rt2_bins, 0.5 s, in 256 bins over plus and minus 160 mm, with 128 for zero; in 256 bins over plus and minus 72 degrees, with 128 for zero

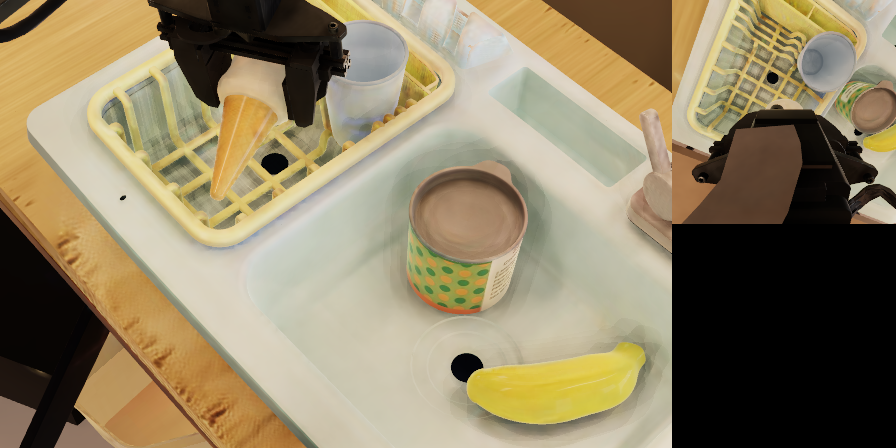R 274 123 109, 8 -3 -100, 55 -83 7, 41. Camera 73 -207 528, 35 46 -82, 79 -61 0

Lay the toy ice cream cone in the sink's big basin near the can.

0 128 67 111 146 127 47 120
